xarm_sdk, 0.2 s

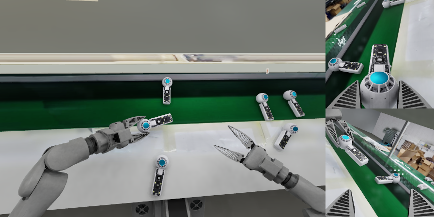R 421 -204 157, 70 67 -23, 70 -58 43, 97. L 497 147 131, 44 -68 -58, -89 -25 -38, 66. Camera 288 116 758, 42 -9 -90, -6 -100 7
right.set_servo_cartesian([420.6, -203.9, 157.1, 118.9, -61.0, 108.0])
right.set_gripper_position(690)
left.set_servo_cartesian([496.8, 146.8, 130.7, -147.0, -46.0, -99.2])
left.set_gripper_position(470)

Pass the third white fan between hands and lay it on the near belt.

right.set_servo_cartesian([416.0, -227.0, 146.6, 121.1, -62.6, 100.7])
right.set_gripper_position(711)
left.set_servo_cartesian([510.9, 155.1, 123.3, -149.6, -48.1, -92.5])
left.set_gripper_position(183)
